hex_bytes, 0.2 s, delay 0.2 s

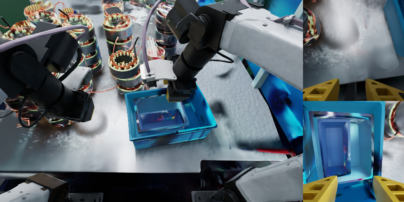R 53 368 344, -30 93 21, -16 -27 95, 39. L -180 376 267, 5 94 33, 99 1 -17, 29. Camera 569, 1 77 63, 100 -1 0

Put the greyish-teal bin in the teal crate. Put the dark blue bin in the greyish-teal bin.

8008078018007FF810922800800800800800800B24
